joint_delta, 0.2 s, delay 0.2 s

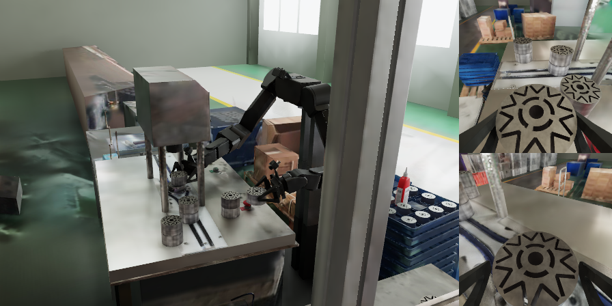R joints -42 -3 47 -53 -28 -4 12, 628 101 53, 80 54 -26, 56 -83 0, 99. L joints -6 -37 29 89 42 -28 -28, 428 498 118, 96 -10 -27, -10 -100 0, 74. Camera 1005 1739 780, -33 -88 -34, -94 35 0

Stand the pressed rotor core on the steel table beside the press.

R499499500499497495500501 L500500500500500500500459
